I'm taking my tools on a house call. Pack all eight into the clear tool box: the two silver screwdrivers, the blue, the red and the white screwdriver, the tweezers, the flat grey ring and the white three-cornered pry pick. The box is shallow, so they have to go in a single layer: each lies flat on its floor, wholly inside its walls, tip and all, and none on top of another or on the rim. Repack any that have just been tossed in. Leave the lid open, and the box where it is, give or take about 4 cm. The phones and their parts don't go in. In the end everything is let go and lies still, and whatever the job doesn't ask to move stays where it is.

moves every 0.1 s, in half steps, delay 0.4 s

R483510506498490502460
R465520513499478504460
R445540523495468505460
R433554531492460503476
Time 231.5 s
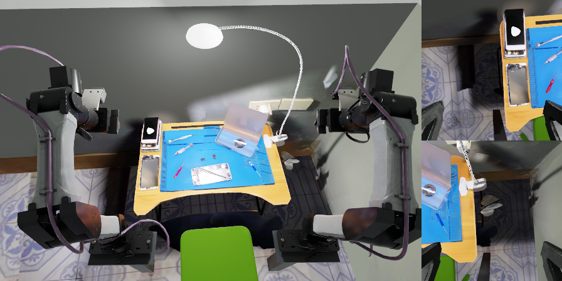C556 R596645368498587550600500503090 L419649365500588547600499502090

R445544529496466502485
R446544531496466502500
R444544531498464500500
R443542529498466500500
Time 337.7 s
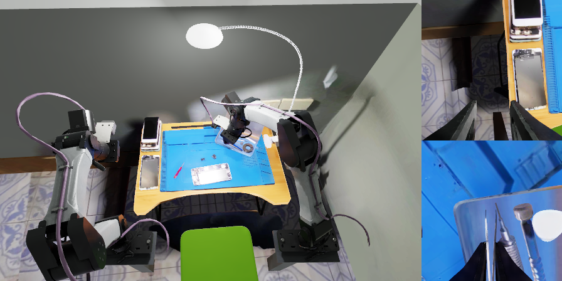C556 R521715398477597507554507584007 L420678358501588547600498502030

R497504494
R497504494
R497504494
R497504494
R497504494
R498502496
R500502498
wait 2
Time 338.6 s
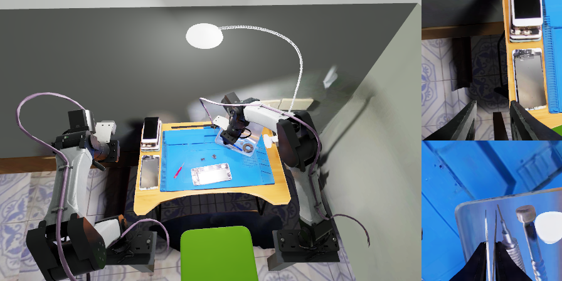C556 R521716398477597507554507584007 L420678358501588547600498502030

R502500500500500498514
R502500500500500498506
hold
hold
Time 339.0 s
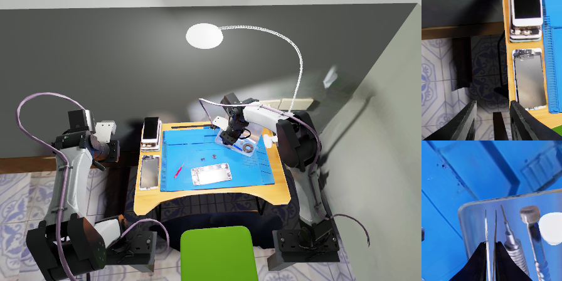C556 R521716397477597507554507584007 L420678358501588547600498502030

hold
hold
hold
R495472505504500503500
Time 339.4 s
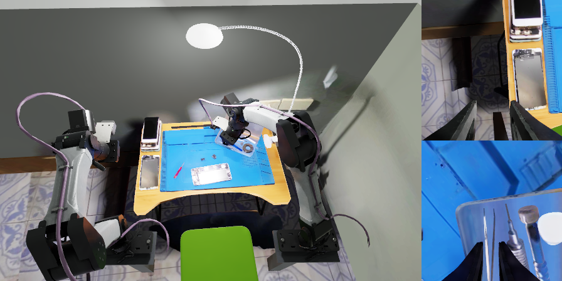C556 R521716397477597507554507584014 L420678358501588547600498502030

R491444511511500509500
R490428513515500510500
R488412518520500514500
R483386512520494512500
R481370507517486510500
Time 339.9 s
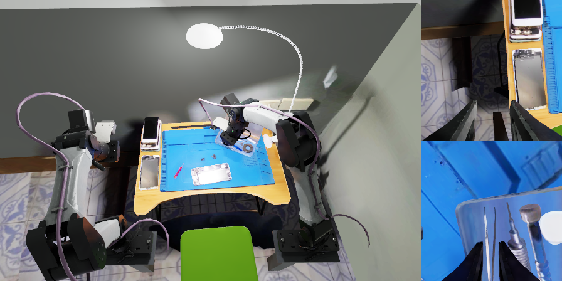C556 R521716397478597506554507584014 L420678358501588547600498502030

R470404490510474503500
R462444475505462495500
R460470459503452494517
R460480457503448492517
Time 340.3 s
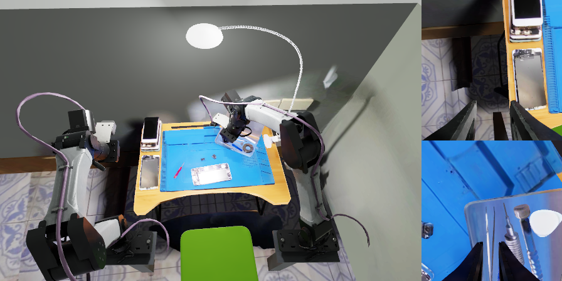C556 R520709398476596510554505584014 L420678358501588547600498502030

R463490460505448491510
R463494464505448493500
R463494464507448493500
R459492467507448495500
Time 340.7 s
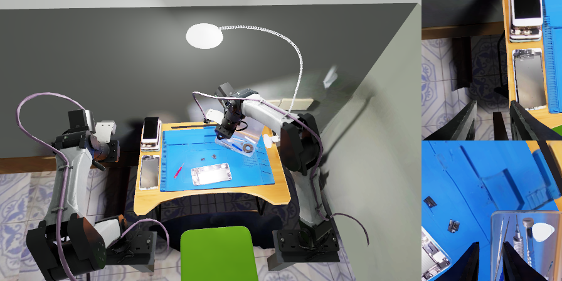C556 R513701395475596509538502592025 L420678358501588547600498502030

R458492469509448495500
R458494469510448497500
R460496469510448497500
R462496469510448497500
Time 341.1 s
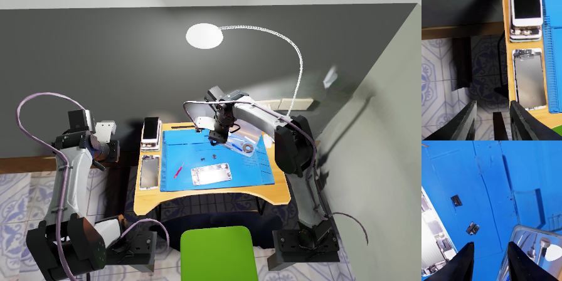C556 R506700389477597504514499599030 L420678358501588547600498502030

R460494469510446497500
R460492469510446497500
R459492467510446499500
R461494467510448499500
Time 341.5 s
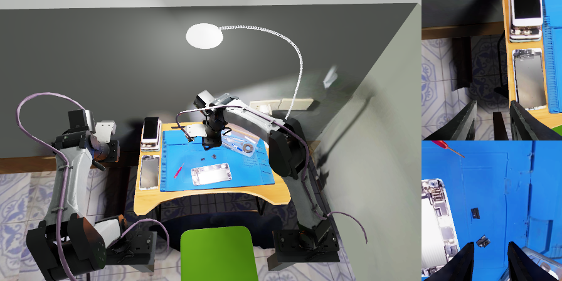C556 R499700384478597502492496600030 L420678358501588547600498502030

R461496467510448499500
R460496469510448499500
R458496469510448501500
R459496467510448501500
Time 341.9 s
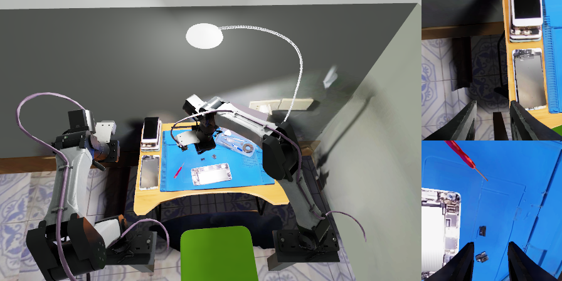C556 R491700379478597501467491594030 L420678358501588547600498502030

R457496461506446503500
R454498456503446506500
R448504460505446509500
R445510463506446511500
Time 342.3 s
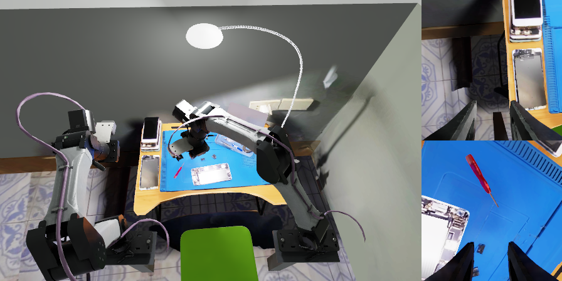C556 R482700372478598500442487581030 L420678358501588547600498502030

R455532465505450509500
R464546470503458508500
R477552475501466506500
R484542484499476504500
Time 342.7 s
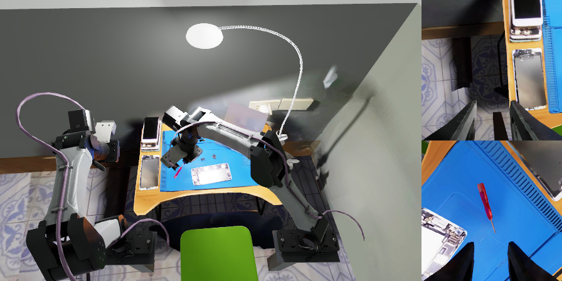C556 R475701366477597498424484563030 L420678358501588547600498502030

R489538491499484504500
R489532495499490504500
R493532495499492504500
R493530495497494504500
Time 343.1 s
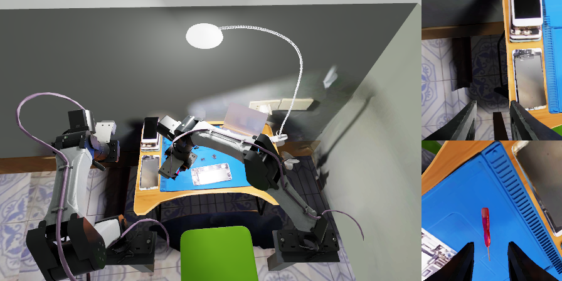C556 R470707361477597495414482547030 L420678358501588547600498502030

R498526496498496502500
R498522500500496502500
R500520502502498500500
R502518504
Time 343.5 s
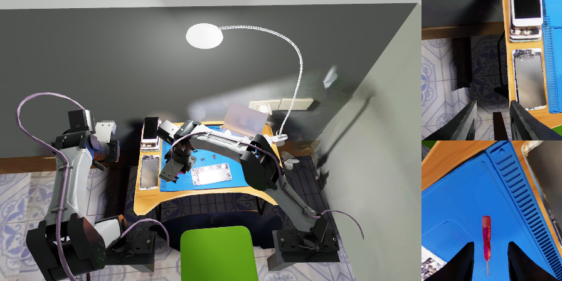C556 R470712361477597495412481544030 L420678358501588547600498502030

R502518504
R502518502502500498500
R504516499
R504514499
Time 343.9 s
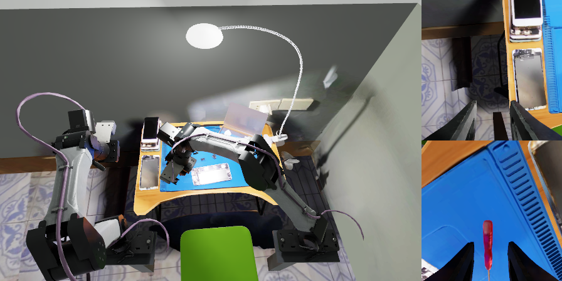C556 R469715361476597495412481544030 L420678358501588547600498502030

R504510498
R502506498
R502506498
R502506498
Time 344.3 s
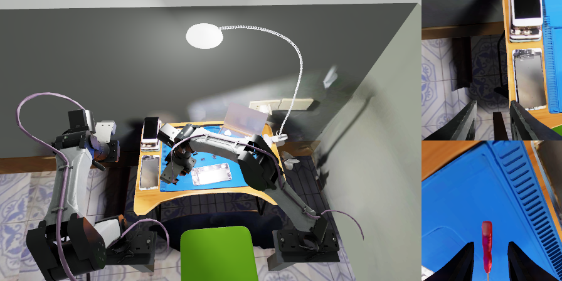C556 R469716361477597496412480544030 L420678358501588547600498502030

R502506498
R502506500
R502506498
R502506498
R502504500
R502504500
R502504500
R504506499
R504510498
R504510498
R504510498
R504510498498500498496
R504510498
R504508499
R502508500
R502508500
R502508498
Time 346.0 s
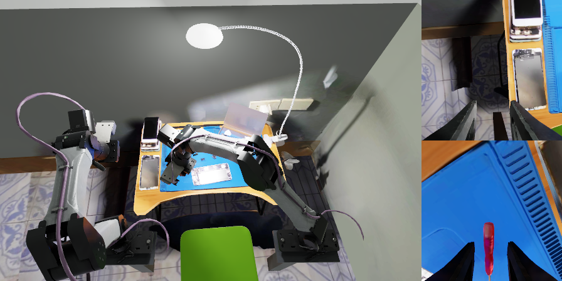C556 R469717361477597496412481543028 L420678358501588547600498502030

R502508500498500500495
R502508500498500500495
R502508498498500500493
R504508498498500500493
R504508498498500500493
R502506500498500500493
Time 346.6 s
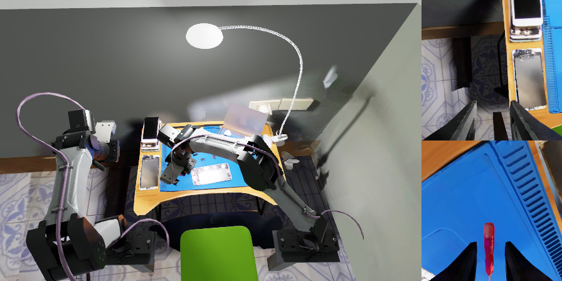C556 R469717361477597496412481543023 L420678358501588547600498502030

R502506500498500500494
R500506500498500500495
R502506500498500500495
R502506500498500500495
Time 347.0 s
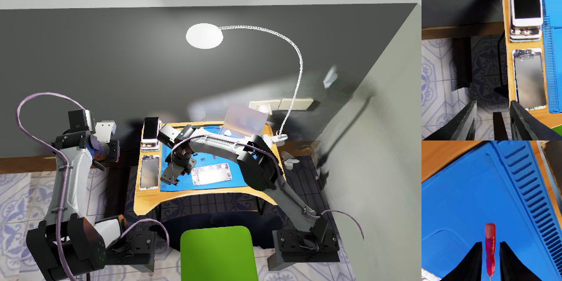C556 R470717361477597496412481543014 L420678358501588547600498502030

R502506498498500500495
R502506500498500500495
R504506498498500500495
R496472502503500506506
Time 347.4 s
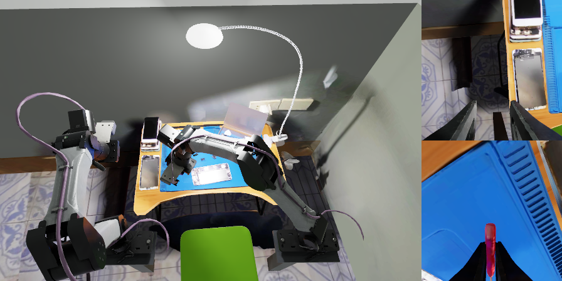C556 R470717361477597496412481543007 L420678358501588547600498502030

R489438506507500511500
R487422506508500515500
R485408508510500517500
R496376519510506517500
R510352527508512513500
R537370538505526507500
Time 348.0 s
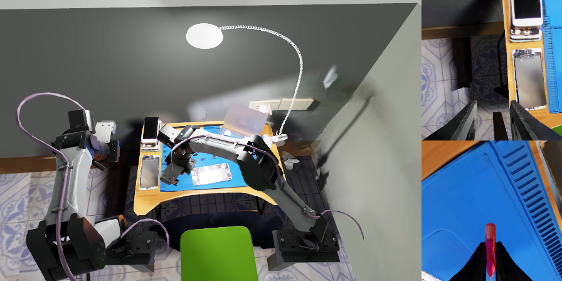C556 R469717361477597497412481543007 L420678358501588547600498502030

R564400540500540502500
R579432550500550500500
R578452557500554502500
R570462558501556504500
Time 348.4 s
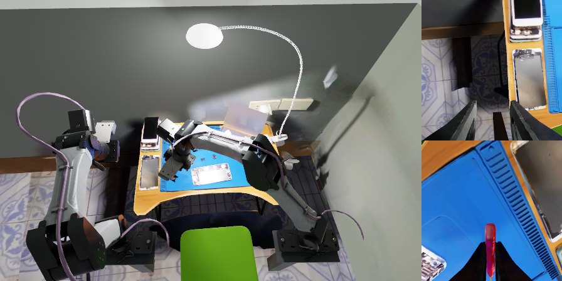C556 R468707363473596499414476544007 L420678358501588547600498502030

R564460558503556506500
R560454561503556508500
R560452561505556507500
R564452560505556507500
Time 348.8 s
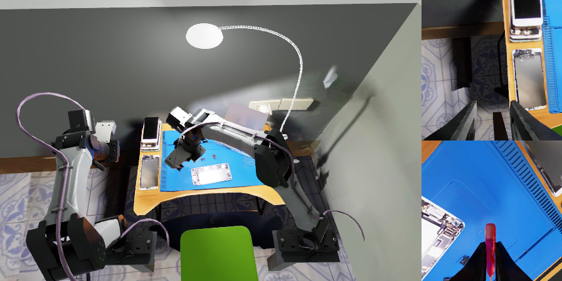C556 R479701369476597503425480563007 L420678358501588547600498502030

R566454558505556507500
R569456554503556506500
R573458549501556504500
R573458549501556504500
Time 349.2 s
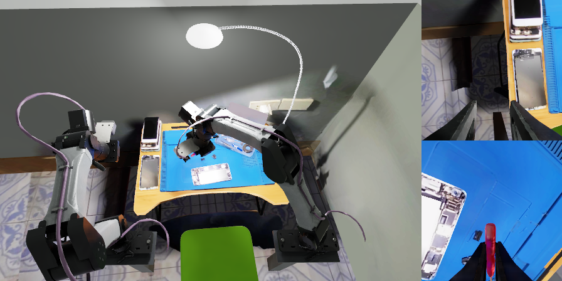C556 R490702377480598508443482581007 L420678358501588547600498502030

R573460547501556504500
R571470551501556504500
R568480556498556502500
R568478556498556502500
